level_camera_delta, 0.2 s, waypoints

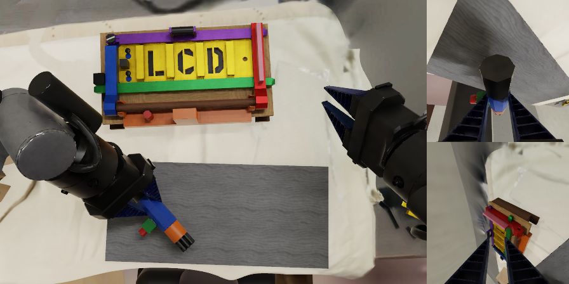R 194 571 124, -31 69 65, 7 70 -71, 25. L -95 692 -46, 39 86 -34, 73 -6 68, 32. Camera 749, 3 100 10, 100 -3 0

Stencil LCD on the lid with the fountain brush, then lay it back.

R500500500500500500501 L498518496498499502468
